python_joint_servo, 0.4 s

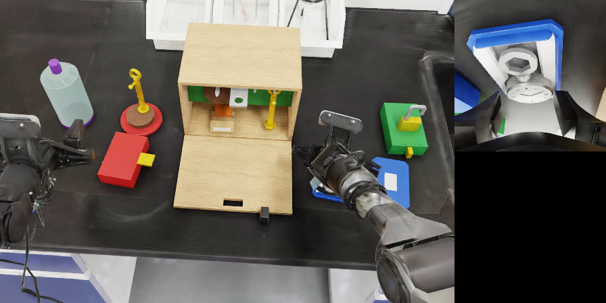R joints 19 132 -94 -39 33 66, 543 -206 30, 58 -20 -79, 32 95 0, 53. L joints 0 90 -45 1 -23 0, 460 306 217, 96 0 -29, 1 100 1, 63. Camera 17 -17 816, 56 4 -82, 7 -100 0
right.servo_j([0.330, 2.305, -1.641, -0.679, 0.582, 1.153])
right.gripper.move(0.053)
left.servo_j([0.002, 1.571, -0.794, 0.010, -0.394, -0.004])
left.gripper.move(0.063)

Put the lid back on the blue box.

right.servo_j([0.326, 2.249, -1.638, -0.622, 0.626, 1.080])
right.gripper.move(0.063)
